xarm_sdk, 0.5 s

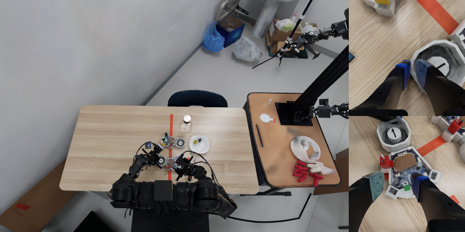R 228 -41 80, 40 61 -68, 83 -55 0, 31. L 293 70 25, 39 -37 -84, -69 -72 0, 7. Camera -127 -34 1291, 49 1 -87, 2 -100 1
right.set_servo_cartesian([228.0, -40.8, 80.1, -179.8, -47.0, 56.2])
right.set_gripper_position(291)
left.set_servo_cartesian([292.8, 69.8, 24.8, -179.8, -32.6, -43.8])
left.set_gripper_position(62)

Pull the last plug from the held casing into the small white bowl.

right.set_servo_cartesian([210.8, -31.7, 78.0, -179.6, -47.2, 58.2])
right.set_gripper_position(298)
left.set_servo_cartesian([290.6, 70.3, 23.0, -179.8, -32.1, -43.9])
left.set_gripper_position(0)
